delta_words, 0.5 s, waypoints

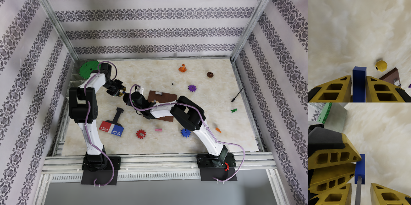R -174 891 558, -62 40 68, 66 73 18, 19. L -204 892 592, 42 89 19, 55 -42 72, 14. Camera 957, -1 87 50, 100 1 0

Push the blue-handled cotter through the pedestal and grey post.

R right 2 up 6 away 2 tipaway 1 cw 1 open 1 L left 9 down 4 away 7 tipaway 1 ccw 1 tipleft 2 close 14
